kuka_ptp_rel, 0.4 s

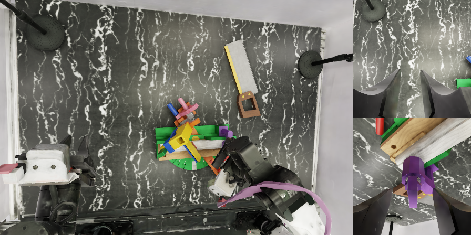R joints 35 110 99 -79 0 -108, 325 -117 130, 0 -1 -100, 60 80 -1, 60. L joints 0 75 81 -36 -1 0, 383 304 300, 86 0 -50, 0 -100 0, 27. Camera 458 179 723, -6 -18 -98, 2 -98 18

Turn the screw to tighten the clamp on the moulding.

R: PTP_REL {A1 0.11, A2 -0.03, A3 -0.09, A4 0.03, A5 0.09, A6 0.16}
R: GRIP(60.3)
L: GRIP(28.3)
